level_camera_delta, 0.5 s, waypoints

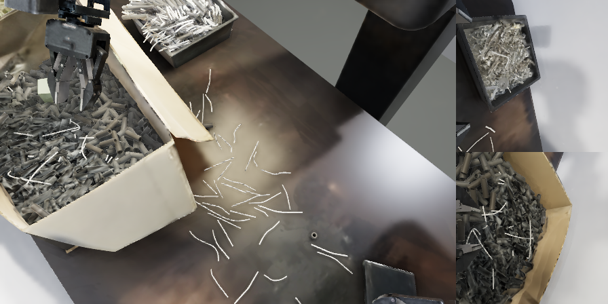R -259 484 349, -22 70 -67, -95 0 31, 40. L 177 478 -50, -73 58 -36, -43 2 90, 107. Camera 620, 0 89 46, 100 0 0

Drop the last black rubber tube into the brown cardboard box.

R509443506499500501504
